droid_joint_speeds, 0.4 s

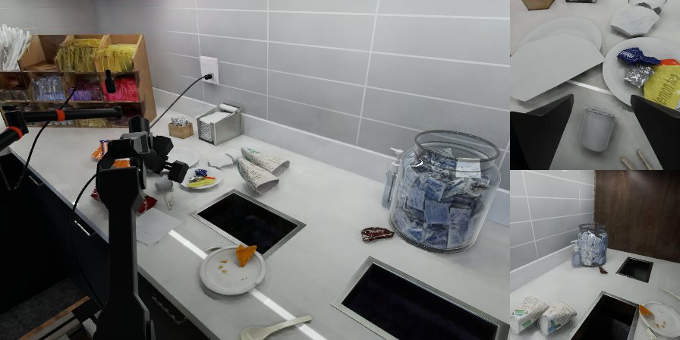R joints 59 145 125 -28 20 31, 383 514 56, 61 35 -70, 38 -92 -13, 69. Camera -63 -350 567, 61 63 -48, 71 -70 -1

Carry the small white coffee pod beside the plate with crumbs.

[0.08, 0.15, 0.24, -0.37, 0.05, 0.53, 0.25]
